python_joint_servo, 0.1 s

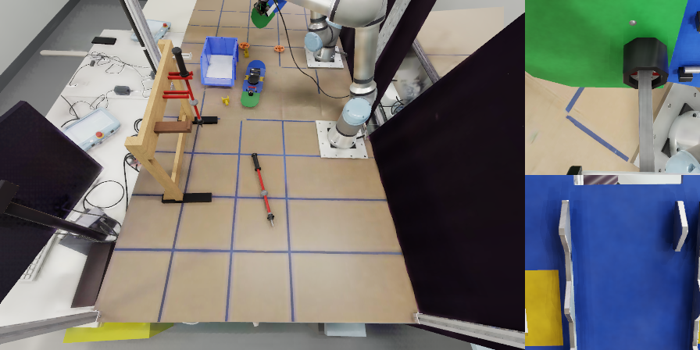R joints 46 -73 100 -5 -60 120, 348 -337 399, -20 92 32, 69 -10 71, 69. L joints -120 -111 -66 -99 54 24, 401 -184 368, -37 -47 -80, -67 -46 58, 72. Camera 453 1085 914, -2 -47 -88, -100 -1 3
right.servo_j([0.795, -1.276, 1.746, -0.086, -1.043, 2.088])
right.gripper.move(0.069)
left.servo_j([-2.095, -1.944, -1.151, -1.733, 0.939, 0.427])
left.gripper.move(0.072)

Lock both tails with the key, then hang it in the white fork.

right.gripper.move(0.030)
left.servo_j([-2.133, -1.930, -1.151, -1.665, 1.035, 0.436])
left.gripper.move(0.032)
